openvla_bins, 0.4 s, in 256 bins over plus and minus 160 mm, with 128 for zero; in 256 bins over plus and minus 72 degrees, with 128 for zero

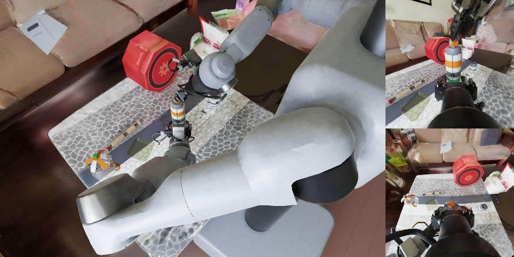R -54 -113 933, -41 15 90, 70 -58 42, 25. L -58 -30 1047, -5 -46 89, 100 -4 4, 56. Camera 992, 0 -58 -82

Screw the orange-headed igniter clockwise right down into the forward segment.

128 128 129 128 128 128 158 128 128 128 128 128 128 43
